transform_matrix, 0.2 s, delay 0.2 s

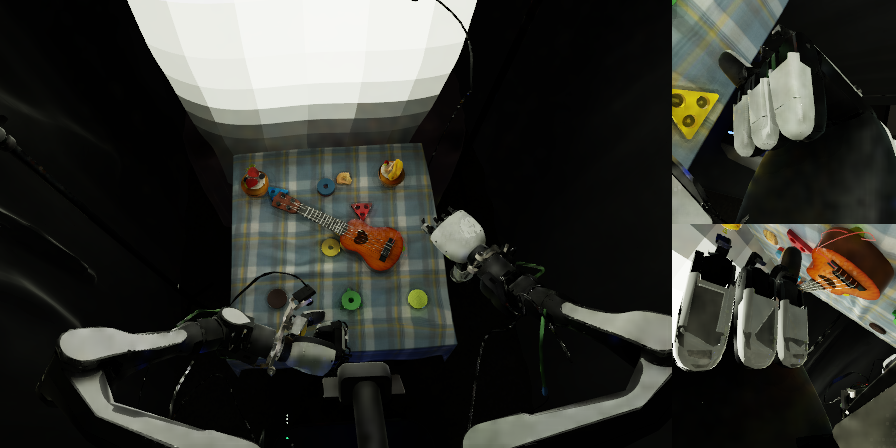R 403 -220 67, 2 42 -91, -87 -44 -22, 93, tips 37 135 71, 40 13 87, 26 79 3, 39 82 -12, 57 74 -22. L 254 37 53, 49 -34 -80, -60 -80 -3, 40, tips 22 -105 81, 23 -43 87, 19 -76 14, 35 -76 4, 52 -75 -7. Camera 71 33 1095, 37 -2 -93, -6 -100 -1
right matrix: 0.490 -0.871 0.018 0.403 -0.796 -0.439 0.417 -0.220 -0.356 -0.219 -0.909 0.067; gripper: 0.093; thumb: 0.037 0.135 0.071; index: 0.040 0.013 0.087; middle: 0.026 0.079 0.003; ring: 0.039 0.082 -0.012; little: 0.057 0.074 -0.022
left matrix: 0.630 -0.605 0.488 0.254 -0.500 -0.796 -0.342 0.037 0.595 -0.029 -0.803 0.053; gripper: 0.040; thumb: 0.022 -0.105 0.081; index: 0.023 -0.043 0.087; middle: 0.019 -0.076 0.014; ring: 0.035 -0.076 0.004; little: 0.052 -0.075 -0.007

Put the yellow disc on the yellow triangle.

left matrix: 0.613 -0.633 0.473 0.297 -0.524 -0.774 -0.355 0.038 0.591 -0.030 -0.806 0.047; gripper: 0.038; index: 0.023 -0.042 0.087
